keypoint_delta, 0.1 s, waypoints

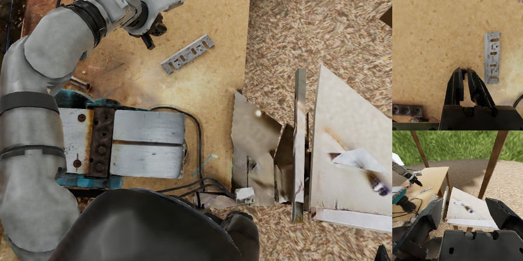R 281 530 -76, 4 26 96, 100 4 -5, 80. L -68 733 322, 34 92 19, 50 -1 -86, 11. Camera 761, 0 99 16, 100 0 0

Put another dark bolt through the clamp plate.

R500500500 L506478498436517483457515468
